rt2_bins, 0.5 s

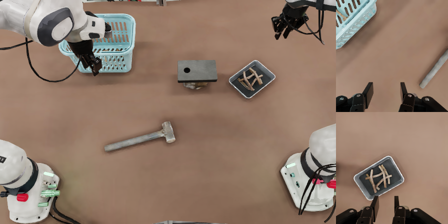R 468 -457 277, -4 1 -100, 10 -99 -1, 28. L 335 272 284, -4 2 -100, -68 -73 2, 50. Camera -245 9 1071, 45 -1 -89, -4 -100 -1

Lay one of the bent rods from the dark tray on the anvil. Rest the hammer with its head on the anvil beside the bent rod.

0 119 139 104 128 128 137 175 103 100 105 127 127 104 111
